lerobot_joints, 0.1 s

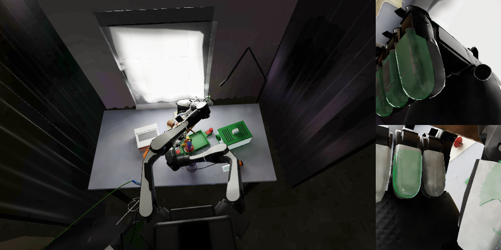R joints -28 -114 77 81 74 109, 487 12 175, 46 -79 -40, -76 -58 29, 17, tips 47 93 68, 47 50 71, 23 73 8, 36 71 -7, 49 71 -22. L joints -8 -123 115 53 89 0, 529 -28 243, 0 -22 -98, 84 53 -12, 7, tips 29 -89 73, 28 -54 75, 18 -73 13, 35 -70 1, 50 -70 -13. Camera -133 8 1280, 51 -2 -86, -9 -100 -2
{"right_j1.pos": -28.2, "right_j2.pos": -114.0, "right_j3.pos": 76.8, "right_j4.pos": 80.6, "right_j5.pos": 73.8, "right_j6.pos": 109.1, "right_grip.pos": 18, "right_thumb_x.pos": 47.3, "right_thumb_y.pos": 92.9, "right_thumb_z.pos": 68.0, "right_index_x.pos": 47.4, "right_index_y.pos": 50.4, "right_index_z.pos": 70.7, "right_middle_x.pos": 23.2, "right_middle_y.pos": 72.7, "right_middle_z.pos": 8.4, "right_ring_x.pos": 36.4, "right_ring_y.pos": 71.4, "right_ring_z.pos": -7.2, "right_little_x.pos": 49.0, "right_little_y.pos": 71.2, "right_little_z.pos": -21.6, "left_j1.pos": -8.0, "left_j2.pos": -122.6, "left_j3.pos": 115.0, "left_j4.pos": 53.4, "left_j5.pos": 88.7, "left_j6.pos": 0.5, "left_grip.pos": 7, "left_thumb_x.pos": 29.0, "left_thumb_y.pos": -89.4, "left_thumb_z.pos": 72.7, "left_index_x.pos": 27.7, "left_index_y.pos": -54.1, "left_index_z.pos": 74.6, "left_middle_x.pos": 17.7, "left_middle_y.pos": -73.1, "left_middle_z.pos": 12.6, "left_ring_x.pos": 34.7, "left_ring_y.pos": -70.1, "left_ring_z.pos": 1.3, "left_little_x.pos": 50.5, "left_little_y.pos": -70.4, "left_little_z.pos": -13.2}

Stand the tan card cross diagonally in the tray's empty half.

{"right_j1.pos": -28.5, "right_j2.pos": -114.7, "right_j3.pos": 75.7, "right_j4.pos": 80.2, "right_j5.pos": 74.8, "right_j6.pos": 108.9, "right_grip.pos": 35, "right_thumb_x.pos": 47.3, "right_thumb_y.pos": 96.5, "right_thumb_z.pos": 69.0, "right_index_x.pos": 47.7, "right_index_y.pos": 47.0, "right_index_z.pos": 71.8, "right_middle_x.pos": 23.2, "right_middle_y.pos": 72.7, "right_middle_z.pos": 8.4, "right_ring_x.pos": 36.4, "right_ring_y.pos": 71.4, "right_ring_z.pos": -7.2, "right_little_x.pos": 49.0, "right_little_y.pos": 71.2, "right_little_z.pos": -21.7, "left_j1.pos": -8.0, "left_j2.pos": -122.5, "left_j3.pos": 115.0, "left_j4.pos": 53.4, "left_j5.pos": 88.7, "left_j6.pos": 0.5, "left_grip.pos": 0, "left_thumb_x.pos": 29.0, "left_thumb_y.pos": -89.5, "left_thumb_z.pos": 72.8, "left_index_x.pos": 27.7, "left_index_y.pos": -54.0, "left_index_z.pos": 74.7, "left_middle_x.pos": 17.7, "left_middle_y.pos": -73.1, "left_middle_z.pos": 12.5, "left_ring_x.pos": 34.7, "left_ring_y.pos": -70.1, "left_ring_z.pos": 1.3, "left_little_x.pos": 50.5, "left_little_y.pos": -70.4, "left_little_z.pos": -13.2}
